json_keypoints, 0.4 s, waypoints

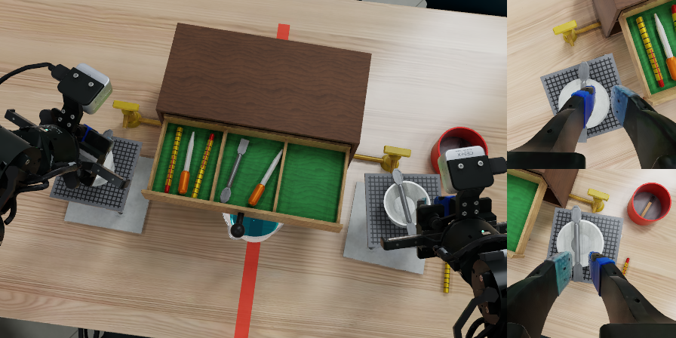R 284 -212 196, 58 19 -79, 30 -95 -1, 13. L 306 203 179, 46 -18 -87, -38 -92 -1, 14. Camera 66 -31 899, 31 5 -95, 16 -99 0
{"right": {"points": [214.4, -235.4, 291.4, 278.9, -196.4, 196.5, 288.8, -228.3, 196.0]}, "left": {"points": [251.2, 225.3, 283.7, 299.7, 187.5, 179.3, 312.7, 218.9, 179.5]}}

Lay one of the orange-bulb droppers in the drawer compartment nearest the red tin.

{"right": {"points": [125.9, -296.2, 310.9, 220.9, -253.1, 249.3, 229.5, -284.8, 249.2]}, "left": {"points": [257.6, 114.8, 282.2, 307.2, 77.4, 178.2, 319.4, 108.5, 178.2]}}
